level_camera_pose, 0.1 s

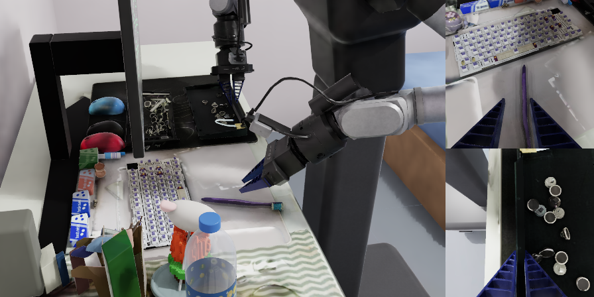R 29 661 1409, 9 86 -50, -98 0 -19, 12. L 44 623 927, -77 62 13, 17 0 98, 36. Camera 688, 0 50 87, 100 0 0
R507665602509586450402500481012 L511656482423562513517500598036

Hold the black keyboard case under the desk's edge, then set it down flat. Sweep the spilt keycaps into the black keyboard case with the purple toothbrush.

R507667602508586450402499482000 L511656482423563513517500598036
